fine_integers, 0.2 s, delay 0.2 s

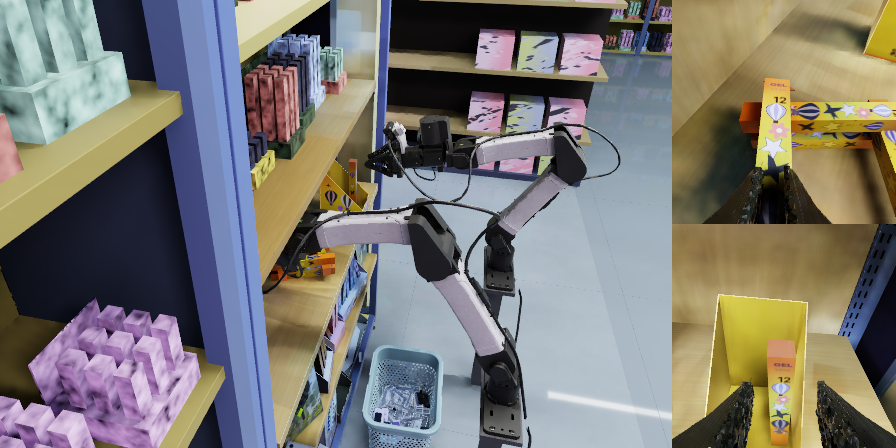R 374 -250 159, 98 -2 -21, -1 -100 8, 38. L 527 75 79, 37 -80 -48, -91 -42 0, 14. Camera 147 1055 783, 21 -82 -53, -97 -24 0
37449,-24993,15924,23858,750,19339,3831,52676,7525,7876,19481,-12484,11508,1354

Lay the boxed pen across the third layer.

38087,-24889,16101,23730,746,19663,3776,52735,7219,7848,19425,-12384,11493,0
